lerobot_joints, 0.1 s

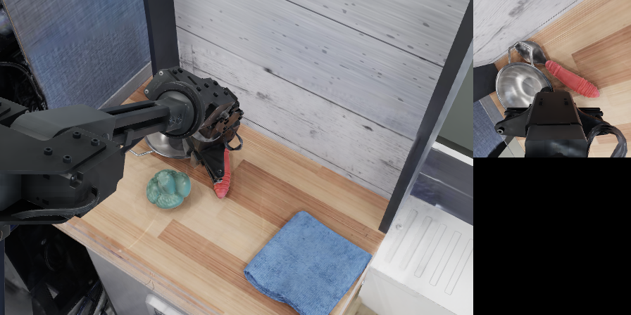R joints 9 26 13 26 42 18, 376 101 30, 14 30 -94, -45 -83 -33, 6. Camera 49 -184 614, 48 33 -81, 57 -82 0
{"j1.pos": 8.9, "j2.pos": 25.6, "j3.pos": 12.5, "j4.pos": 26.3, "j5.pos": 42.0, "j6.pos": 18.3, "grip.pos": 13}

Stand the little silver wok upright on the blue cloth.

{"j1.pos": 9.5, "j2.pos": 25.9, "j3.pos": 12.5, "j4.pos": 26.9, "j5.pos": 41.5, "j6.pos": 17.8, "grip.pos": 0}
